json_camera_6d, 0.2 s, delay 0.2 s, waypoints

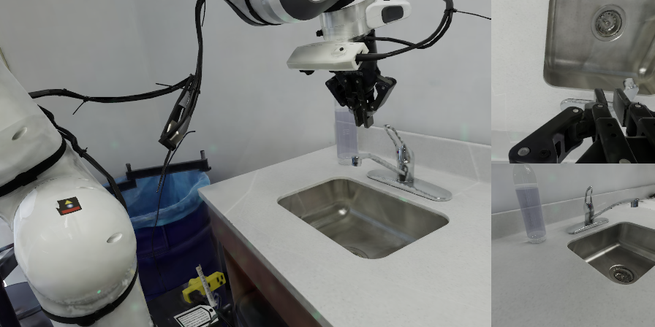R 228 -84 605, 33 79 52, -59 -26 77, 15. Camera 416, -15 -93 -33
{"arm": {"position": [0.228, -0.084, 0.605], "rotation": [-0.737, 0.559, -0.381, -0.590, -0.257, 0.766], "gripper": 0.015}}

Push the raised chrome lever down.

{"arm": {"position": [0.262, -0.111, 0.664], "rotation": [-0.741, 0.571, -0.353, -0.570, -0.257, 0.781], "gripper": 0.015}}
